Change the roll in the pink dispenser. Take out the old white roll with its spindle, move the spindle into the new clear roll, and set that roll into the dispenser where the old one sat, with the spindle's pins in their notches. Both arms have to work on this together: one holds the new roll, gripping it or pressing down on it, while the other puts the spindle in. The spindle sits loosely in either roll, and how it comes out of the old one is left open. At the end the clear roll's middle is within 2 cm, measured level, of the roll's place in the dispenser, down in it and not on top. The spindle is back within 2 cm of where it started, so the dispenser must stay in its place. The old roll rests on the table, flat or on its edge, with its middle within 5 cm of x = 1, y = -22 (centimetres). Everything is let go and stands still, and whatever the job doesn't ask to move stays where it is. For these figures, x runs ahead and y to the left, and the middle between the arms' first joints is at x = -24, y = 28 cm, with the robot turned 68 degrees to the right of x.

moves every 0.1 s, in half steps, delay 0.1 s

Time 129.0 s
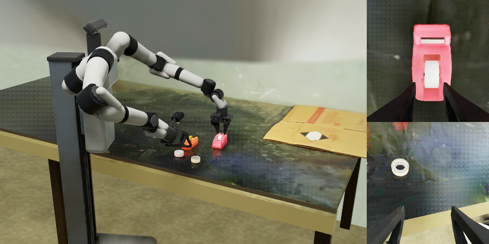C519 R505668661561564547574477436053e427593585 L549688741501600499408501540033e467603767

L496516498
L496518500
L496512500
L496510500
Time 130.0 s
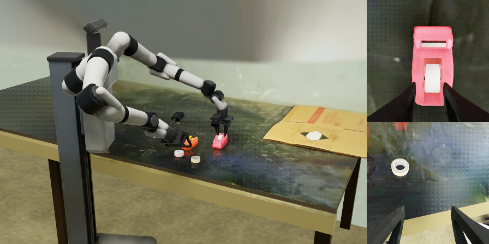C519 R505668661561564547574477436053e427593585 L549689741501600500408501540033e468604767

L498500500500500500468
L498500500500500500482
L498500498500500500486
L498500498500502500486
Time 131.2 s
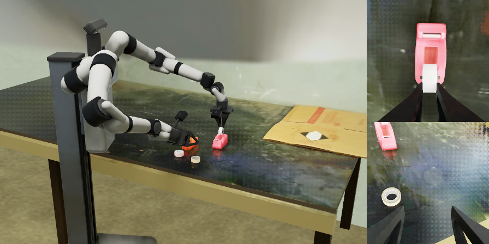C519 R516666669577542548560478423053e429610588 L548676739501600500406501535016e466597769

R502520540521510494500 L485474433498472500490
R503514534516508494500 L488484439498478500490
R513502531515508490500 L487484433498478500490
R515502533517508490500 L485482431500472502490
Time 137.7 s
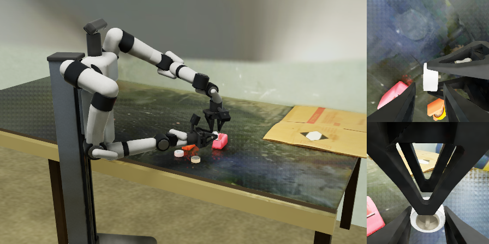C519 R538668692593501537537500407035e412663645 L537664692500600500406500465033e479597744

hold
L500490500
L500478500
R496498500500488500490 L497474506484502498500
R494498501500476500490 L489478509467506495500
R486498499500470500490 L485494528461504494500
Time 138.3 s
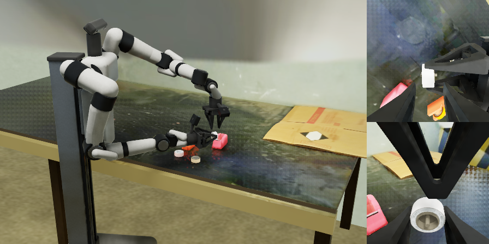C519 R537670692590502544544501410035e411663642 L537657690503599488405499469033e476599750

R482490502500468498490 L474514539463504496500
R473490507500468498490 L461518532464506498500
R470492505498470498490 L459514528464506498500e432558579
R462492506500468498490 L457514529463506496500e423554574
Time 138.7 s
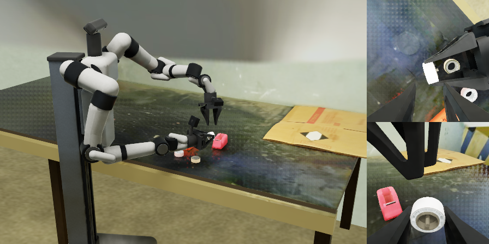C519 R531669693578501562562501422035e410661634 L531657695506592461404495474033e465611767

R460490504500468498490 L455514529463506496500
R456492505498470498490 L449518527463506496500
R454490507498470498490 L444522526462506498500
R452490507500468500490 L440524524462506498487
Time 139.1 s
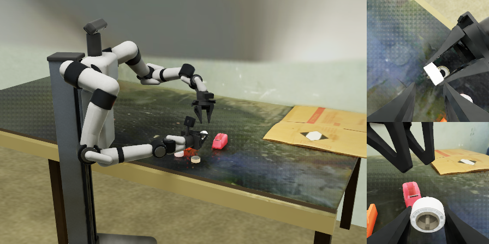C519 R523668694563501577577501437035e409659626 L524656699508577436402494481033e449621779

R454492507500468500490 L440528522464506498487
R454490507500468498490 L439528516464508498492e411520531
R454490507500468498490 L441526514462508498500e416516523
R456490505498470498490 L449522515464506498500
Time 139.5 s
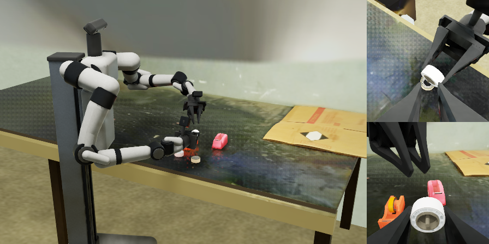C519 R513667696545500590589502455035e408657620 L513658702507556417401495488019e432629784

R460490504498470498490 L453524513464506498500
R476492502500480498490 L467520507476504502500
R482494502500482498490 L477516508478502500500
R478496502500480500490 L478506504475506495500
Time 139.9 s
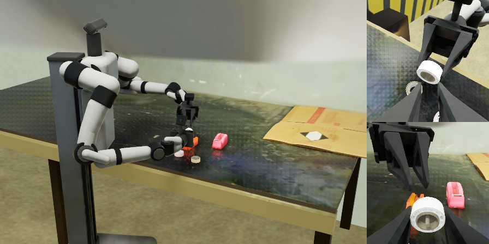C519 R507665697530500595595500470035e409655615 L507661703504539408400495493019e421634784

R480500502500480500490 L481510508476504496500e473518491
R482500502500482500490 L483516506476502500500e479516490
R486498501500482500490 L484510502478504498500
R488498501500484500490 L488508501480504498500
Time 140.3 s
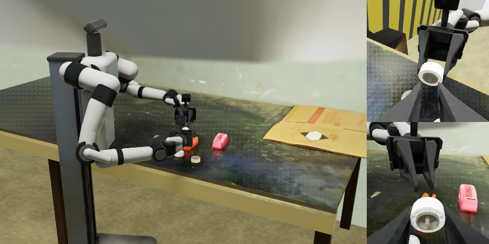C519 R503665697517500598598501483035e411653613 L504662704503523403400498497019e417637781

R490498501498486500490 L488508499482504500500
R490498503500482500490 L490508499478504498500
R490500503500478500490 L492510499472504497500
R494500503500478500490 L496510498472504497500
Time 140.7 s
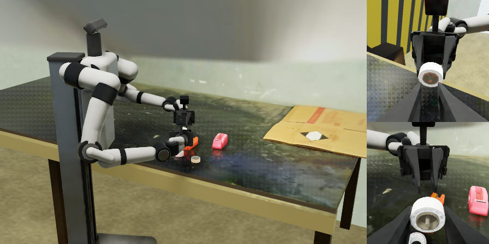C519 R501666696506501600600501494035e415652612 L501664704499508400400499500019e416642778

R499494506500488500490 L500504500484502498500
R501494506 L504494500
R498496504 L502494502
R498498504
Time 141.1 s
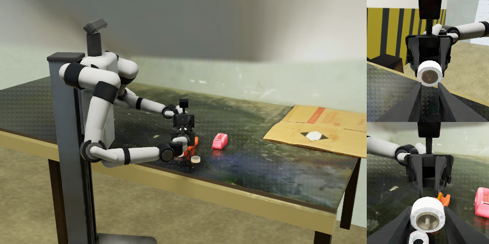C519 R501665696501501600600500499035e417651612 L501664704499501400400500501019e416645775

R498500504
R498498504
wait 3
L499504492
L498508484
L498508482
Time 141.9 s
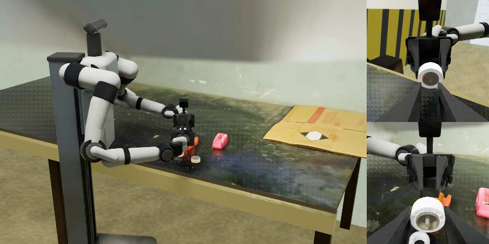C519 R501665697500501600600501500035e417651612 L501665703498500400400500502019e416645774

L500506484
L503502488
L503502486
L503502486
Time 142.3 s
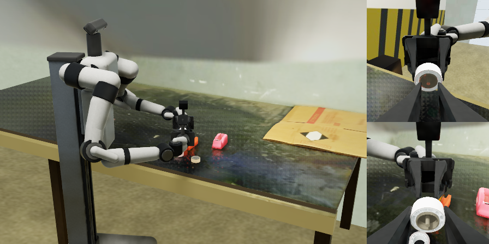C519 R501665697500501600600501500035e417651612 L501666700498500400400500502019e416646773

L503500486
L503498492
L503498494
L502500496
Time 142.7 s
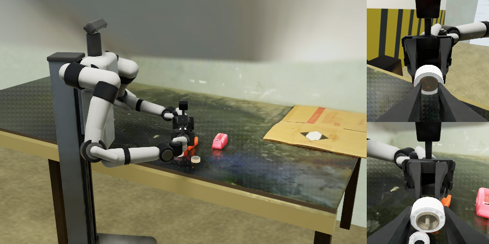C519 R501665697500501600600501500035e417651612 L501666699498500400400500502019e416646773

L502500496
L502500496
hold
hold
hold
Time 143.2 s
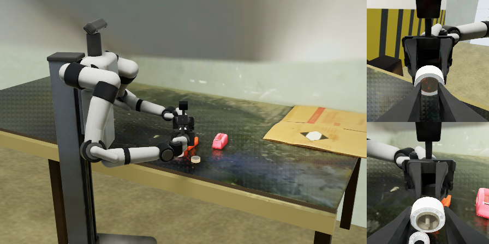C519 R501665697500501600600501500035e417651612 L501665699499500400400501501019e416646773

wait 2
L500502498
L500504496
L499502494500500502495
L502502496500500502495
L500500496500500500495
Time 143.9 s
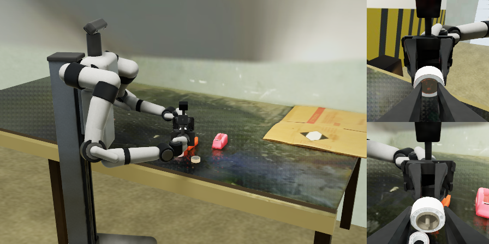C519 R501665697501501600600501499035e417651612 L501666698499500400400500501015e416646773

L500500496500500500495
L500500496500500500495
L500500498500500500495
L500500498500500500495
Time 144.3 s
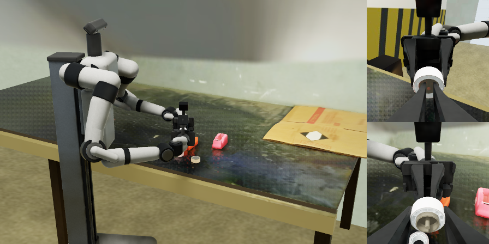C519 R501665697501501600600501499035e418651612 L501666697499500400400500501005e416647773

hold
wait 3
R499502490 L501500508500500500490
R500502482 L500500516
R502500476 L500502524
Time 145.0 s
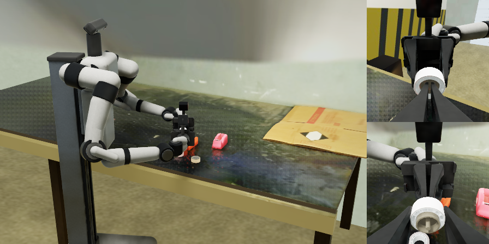C519 R501665696500500600600501500035e417651612 L501665697498500400400500502003e416646773

R503502472 L501502528
R517504474488500501490 L499504532500494500498
R532506475478502500490 L496504537500490500498
R554502474466502500490 L489504551500478500498
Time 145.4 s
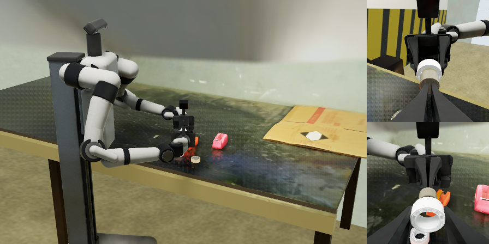C519 R503665692499506600600502501035e420649609 L501666703502500400400500498003e413646774

R566500473460504500490 L484500560500468500498
R568504475458504498490 L479504567500464502498
R562510480458504500490 L475508565498464504498
R556518482458504502490 L477504565498464502498
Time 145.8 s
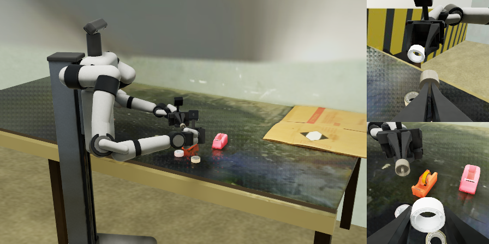C519 R514666688500534594600503499035e430642606 L499665716526501403403501474003e400644774

R556518482458504500490 L478502565498464500498
R551518487458504498490 L486502540498478500498
R549518487458504500490 L491502515498492500498
R547520489460504500490 Le495510486
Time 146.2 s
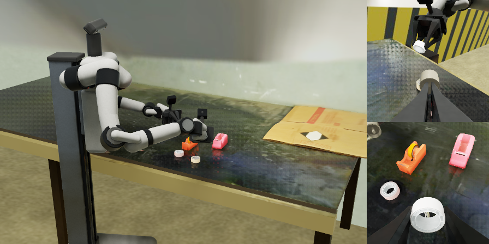C519 R522671686500559580600504497035e441634606 L496666724541501409409499459003e389644771

R547522489460504500490 L500494500e494512484
R543522492458504500490 L500496500
R541520492458504500490
R543518492460502500490
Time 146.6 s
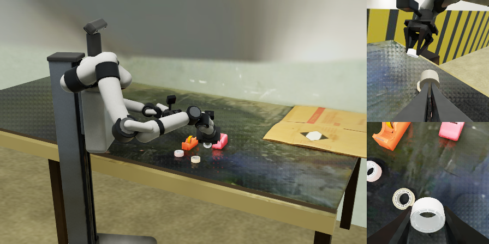C519 R530677685501580560600504494035e452627611 L497665724542499409409500458003e388645769

R545518489460502500490
R543520490458504500490 Le496512482
R544516494460504500490 Le496514480
R542518496460502500490
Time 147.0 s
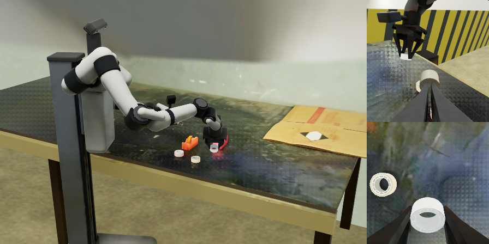C519 R537682683500594535600503491035e462619621 L496665724541499409409500459003e388645768

R542522496460502500490
R538530498462502500490
R532532499468502499490
R522528502476502500490 Le496512482
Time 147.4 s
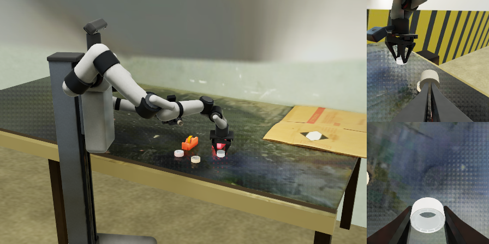C519 R544689681500600509599501489035e469614636 L496665724541499409409500459003e387646767

R514524501486500499490 Le496514478
R508522503494498501490
R508522497
R507520493498502498490
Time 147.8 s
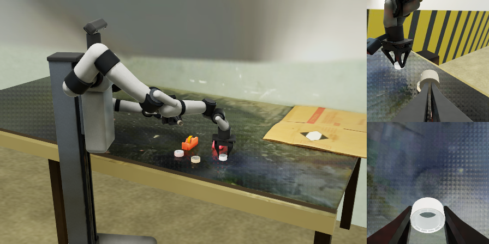C519 R546693682499600502599501490035e471612645 L496665724541499409409500459003e387648765

R504518496
R504516496496502498490
R506514495 Le498512482
R504514498 Le498512480
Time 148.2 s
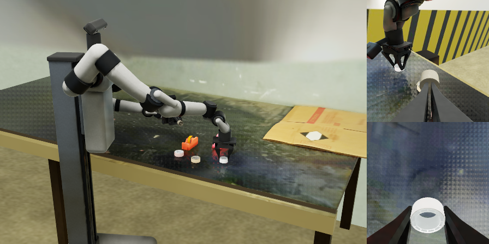C519 R547695681499600500599501489035e471613647 L496665724541500409409500459003e387648764

R504514498
R503512494
R501508494
R501506494
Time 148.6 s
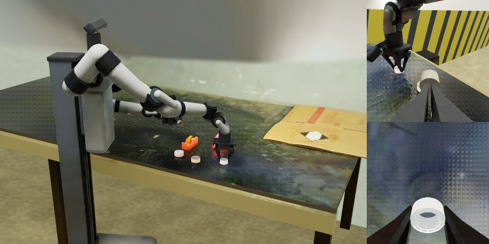C519 R547697682499600500599501489035e472613649 L496665724541499409409500459003e387649763

R504504496
R503504494
R503504494
R502504496
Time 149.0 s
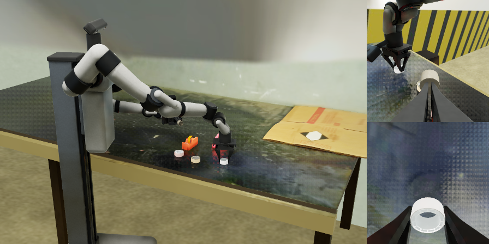C519 R547697682500600500599500489035e472613649 L496665724541499409409500459003e387649762

R500502496
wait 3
R500504498
R500510498
R500510500
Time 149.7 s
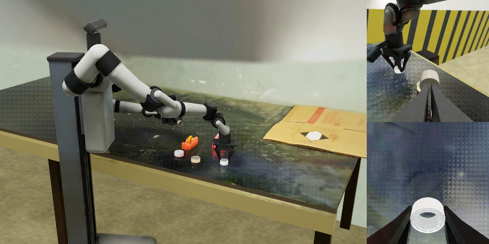C519 R547698681500600500599500489035e472613649 L496665724541499409409500459003e387649762

R500510502
R501508506
R499508506
R500500500
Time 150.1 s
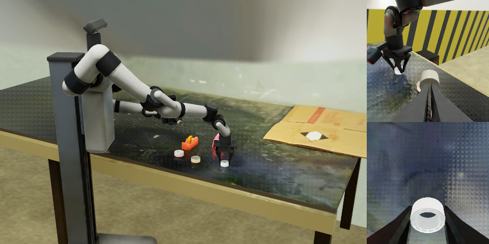C519 R548699681501600500599499488035e472613650 L496665724541499409409500459003e387649762

R500500500
hold
hold
hold
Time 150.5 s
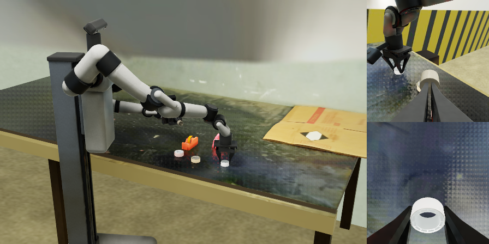C519 R548699681501600500599499488035e472613651 L496665724541499409409500459003e387649762

hold
R498500500500500500523
R500500500500500500523
R500500500500500500521
hold
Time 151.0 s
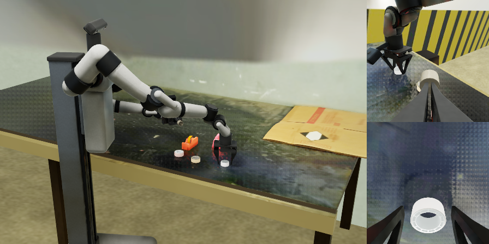C519 R548699681500600500599500488056e472613651 L496665724541499409409500459003e387649762

hold
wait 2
R500480500
R500460500
R482440504
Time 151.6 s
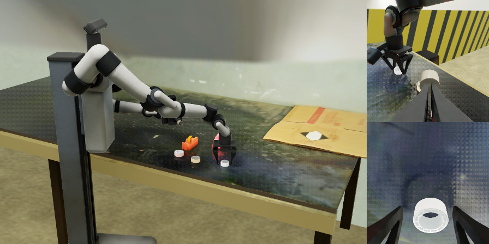C519 R547697682499600501599501489056e471613648 L496665724541499409409500459003e387649762

R468430505
R447458510
R438486504
R430502507
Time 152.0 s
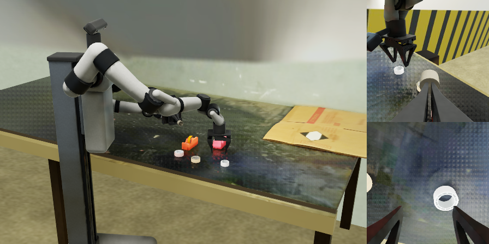C519 R538687685501600500599499489056e470612638 L496665724541499409409500459003e387649762

R431504513
R437504515
R447504511
R457504508
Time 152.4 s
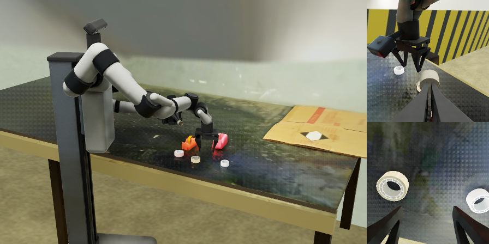C519 R525687688500600500599500489056e468614633 L496665724541499409409500459003e387649762

R474504503
R478508504
R478510504
R477510506
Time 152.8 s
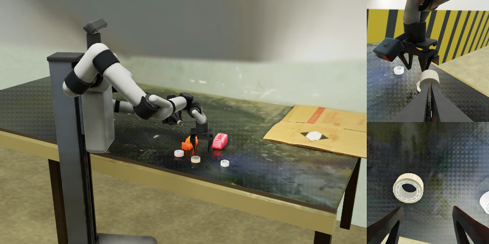C519 R521688689500600500599500489056e467615631 L496665724541499409409500459003e387649762

R480508504
R486506501
R484508502
R486508501
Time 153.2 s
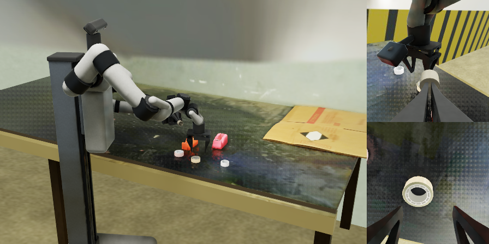C519 R518689690500600500599500489056e466616631 L496665724541499409409500459003e387649762

R486506503498500502500
R486506503
R490504503
R494502503
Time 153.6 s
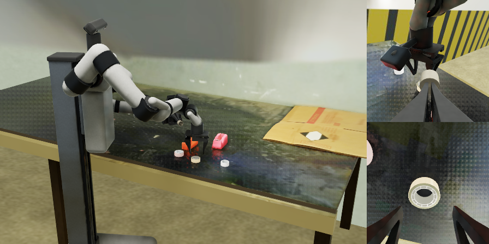C519 R516690690500600499599500489056e466616631 L496665724541499409409500459003e387649762

R496502502
R496502502
R494502503
R494502503
R496502502
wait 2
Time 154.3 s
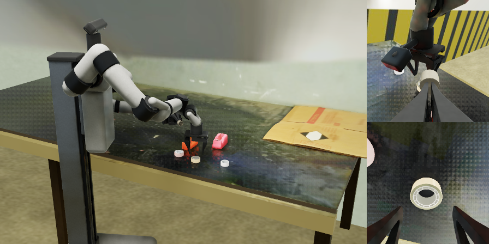C519 R516690690499600499599501489056e466617631 L496665724541499409409500459003e387649762

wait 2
R498512502
R498522502
R496526504
R500522498
R502516498
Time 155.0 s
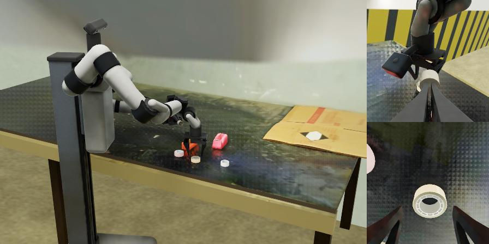C519 R515694691499600500599501488056e465619632 L496665724541499409409500459003e387649762

R504514498
R504514498
R504514498
R506512497
